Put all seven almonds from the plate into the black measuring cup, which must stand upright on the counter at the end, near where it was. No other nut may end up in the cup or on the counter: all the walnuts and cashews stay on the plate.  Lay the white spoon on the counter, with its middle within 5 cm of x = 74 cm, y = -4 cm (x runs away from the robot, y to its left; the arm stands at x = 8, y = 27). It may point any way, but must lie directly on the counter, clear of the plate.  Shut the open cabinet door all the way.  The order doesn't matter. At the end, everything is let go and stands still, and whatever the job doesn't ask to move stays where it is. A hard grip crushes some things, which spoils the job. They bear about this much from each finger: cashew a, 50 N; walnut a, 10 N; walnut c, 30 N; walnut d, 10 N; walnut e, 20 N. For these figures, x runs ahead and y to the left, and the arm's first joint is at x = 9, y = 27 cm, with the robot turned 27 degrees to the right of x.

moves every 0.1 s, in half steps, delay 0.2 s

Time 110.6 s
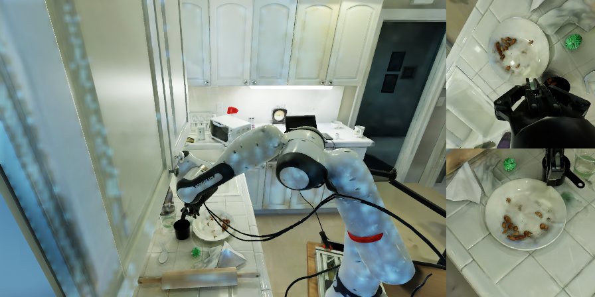C524 R472682450512598517439521423016e556567381

R595516537526504488500
R578512526523502491500
R578512526523502491500
R574510526523502491500
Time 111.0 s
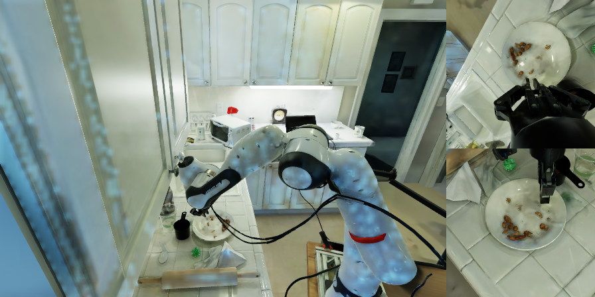C524 R483685456519594527440533427016e557566379

R574510526521502492500
R567510521520502494500
R554506516517502496500
R543506511513502499500
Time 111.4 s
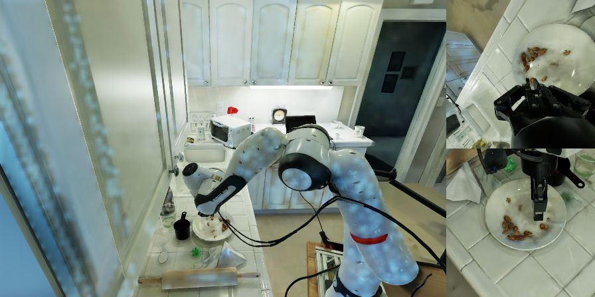C524 R491688461524590535442543431016e557566378

R532508509510500499500
R528508508510500499500
R525510509509500501500
R522510510509500501500
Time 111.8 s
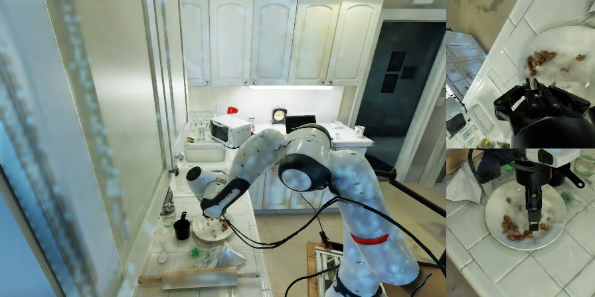C524 R496690463526589538442546432016e557565378

R522512510507500500500
R520512510508500498500
R518510509508500498500
R515506507507500500500
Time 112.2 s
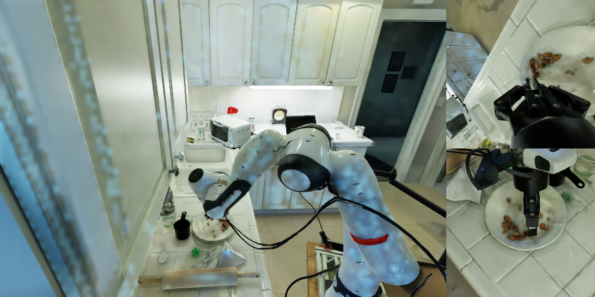C524 R498692464526588539442547433016e557566378

R511502505506500502500
R510500504506500502500
R510498504506500502500
R511498502506500502500
